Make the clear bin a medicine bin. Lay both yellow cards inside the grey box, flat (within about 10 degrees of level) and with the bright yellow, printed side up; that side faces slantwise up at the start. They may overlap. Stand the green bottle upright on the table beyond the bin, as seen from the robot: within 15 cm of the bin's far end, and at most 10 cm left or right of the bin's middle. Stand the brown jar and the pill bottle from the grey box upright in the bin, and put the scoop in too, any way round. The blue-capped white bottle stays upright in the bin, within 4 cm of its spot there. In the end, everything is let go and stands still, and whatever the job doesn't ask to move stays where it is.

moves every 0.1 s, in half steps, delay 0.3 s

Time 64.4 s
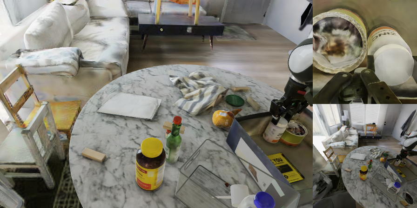C538 R616620386501600499403501476046e625487287

R484366464502514504490
R487404466502526504490
R484440464500538503490
R479462460500544500490
R465474450500548500490
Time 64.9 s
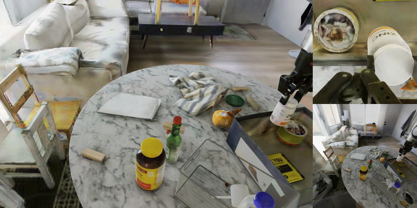C538 R612595383501600500402501479046e632480276

R453478439502550501490
R442478426502550501490
R435478419502548501490
R447480427500536503490
R447484427502532504490
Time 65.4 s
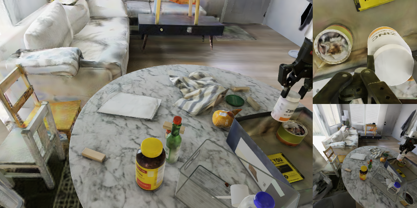C538 R605588376502600499401502511046e637477270

R446486424502532504490
R442488419502534501490
R436490417502532501490
R433492415500532503490
R433494415500530503490
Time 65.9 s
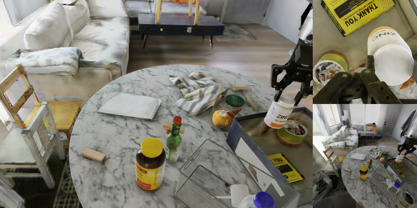C538 R595585366502600499405502532046e640475265

R458494435500522503490
R460496436502520501490
R456496434502522501490
R445496426502524501490
R457496437502518501490
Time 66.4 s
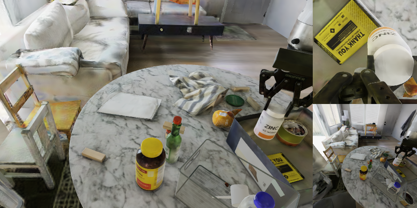C538 R581584353501600499413502550046e641474260

R455498436502516501490
R454498434502518501490
R445498426502522501490
R459498441502516504490
R456498438502516504490
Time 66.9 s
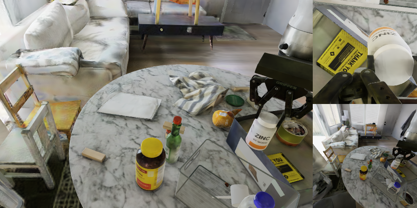C538 R572584344502600499420502559046e642474258

R452500436502518504490
R444500427502520504490
R456500441500514503490
R455502443499514504490
R459502448499514504490
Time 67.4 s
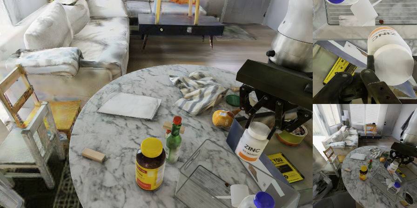C538 R562584334502600500427502568046e641474256

R459504448499514504490
R457504450499514504490
R463506456499512504490
R468506462498510506490
R472506470498508506490
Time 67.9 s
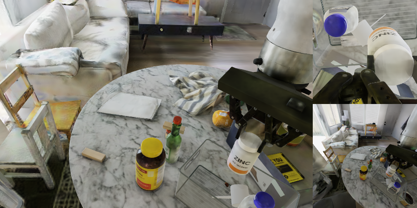C538 R554584325503600500432502574046e640474255

R476508475498508506490
R476508475498508506490
R476508475498506506490
R473508476498506506490
R475508477498506506490
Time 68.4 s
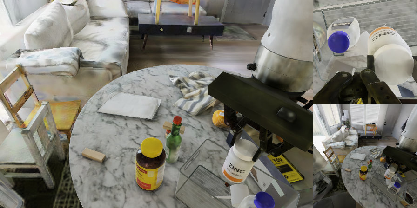C538 R550584320503600501436501577046e639474254

R478508482498504506490
R481506486498504506490
R483506490498502506490
R484506491498502506490
R484506491498502506490
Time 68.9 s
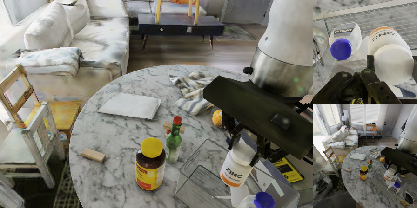C538 R548584318503600501438501578046e638474254

R484506491498502506490
R487504493498502506490
R492504494
R498502496
R501502498
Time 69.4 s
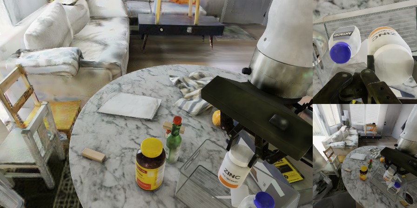C538 R547585317502600500438501578046e638474254

hold
hold
hold
hold
hold
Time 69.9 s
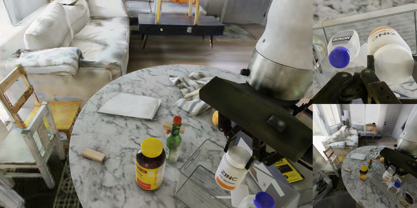C538 R546585317500600500438500579046e638474254

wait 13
R500518500
R498534499
R498556499
R497574500
R494584501
R493590503
R492590504
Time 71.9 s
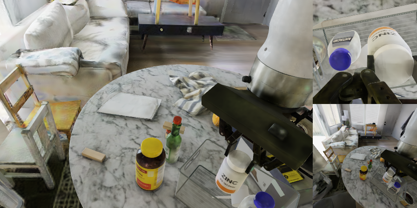C538 R547590316500600500438499579046e637474255

R493590507
R493588507
R493582507
R494564505
R494554505
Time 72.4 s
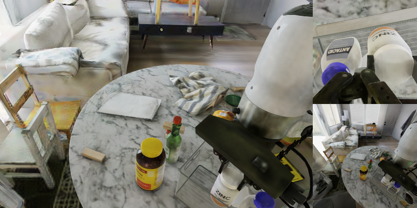C538 R547604316500600500439500579046e631475258

R494546505
R494540505
R494538505
R495532504
R495530504
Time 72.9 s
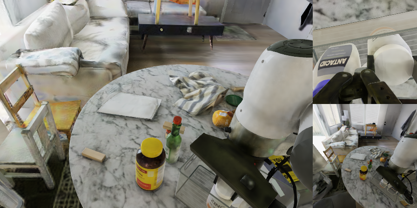C538 R547614316500600500439500579046e625477262

R495528504
R495528504
R496530505
R498524503
R498520503
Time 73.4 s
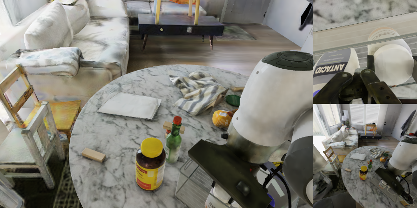C538 R547619316500600500439500579046e622478264

R496514502
R495510504
R495510504
R495510504
R495510504
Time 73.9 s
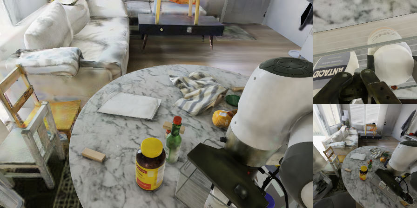C538 R547620316500600500439500579046e620479265

R496508505
R496504505
R495500504
R496498505
hold
hold
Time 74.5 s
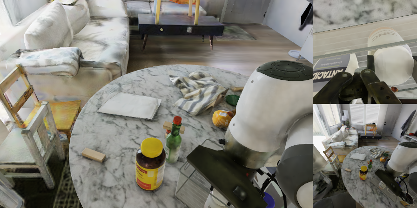C538 R546622316500600500438500579046e619480265

hold
hold
hold
hold
R501500496
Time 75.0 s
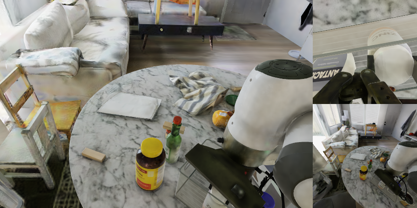C538 R546622317500600500438500579046e619480265

R501500496
R501500496
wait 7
R500498500500500500514
R500498500500500500511
R500498500500500500511
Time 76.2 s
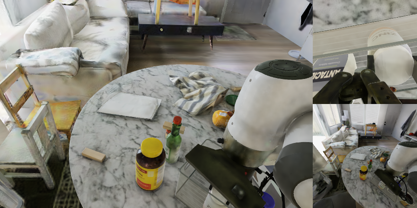C538 R546622317500600500438500579046e619480265

hold
hold
hold
R500474500
R500450500
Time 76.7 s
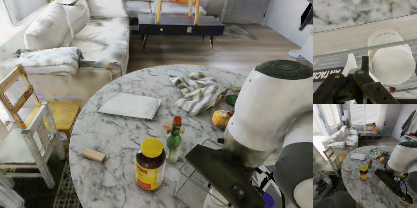C538 R546622317500600500438500579057e620479265

R500424500500492500500
R500408500500486500500
R498416503500470500500
R494432505502460501500
R485450511502452501507
R477464515503450500507
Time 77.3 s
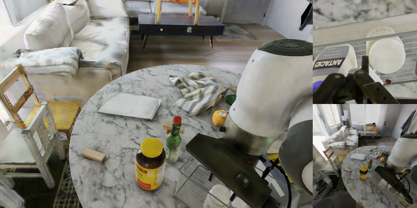C538 R545611317501600499434501575057e624478263

R466470523501448498508
R456472527501448498500
R442476537501448498506
R432482543501448498500
R421490549500448497506
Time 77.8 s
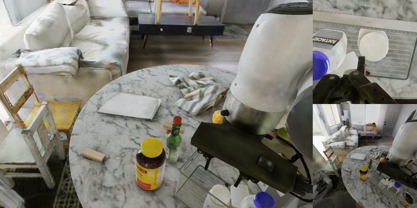C538 R541601319500600499414500551067e626477261

R413496553500448497500
R428504545500462497500
R426506545500466497500
R422506547500466497500
R424504544498468499500
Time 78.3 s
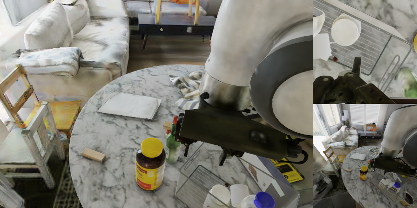C538 R530596324500600500403500524073e621479264

R422504547498468499506
R427508543498472499506
R431510541500476500500
R439512537500478500500
R449512530500482497500
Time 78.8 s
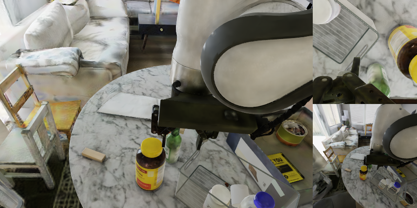C538 R517594331500600500400500502079e611485270

R459512527500486497500
R464512523501488498500
R469512522501490498500
R473512520501492498500
R474512519501492498500
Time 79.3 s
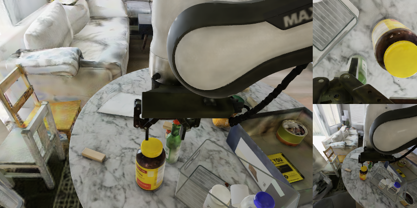C538 R509594336500600500400500492079e605489274

R474512519501492498500
R478512516501492498500
R484514516
R489514512
R492514511
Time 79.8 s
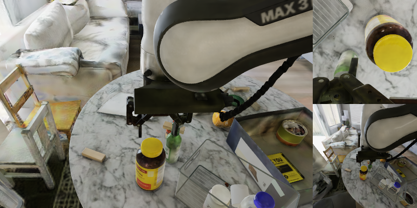C538 R505593337500600499401500488079e603492275

R494514508
R494514508
R495512506
R495508506
R498504506
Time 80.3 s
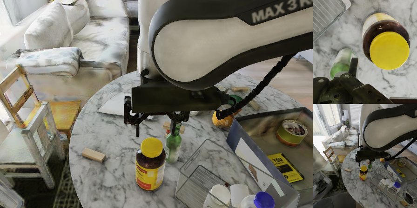C538 R504594338500600499401500486079e601493276

R499500504
R503498502
R503498502
R504498501
hold
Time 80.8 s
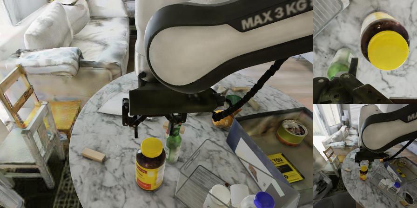C538 R503595339500600499401500486079e600494277

hold
hold
hold
hold
hold
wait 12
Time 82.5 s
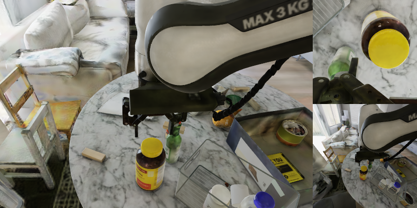C538 R503595339501600500401501485079e600494277

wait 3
R497516500
R497530498
R494540498
R490544500
R485544504
R482540504
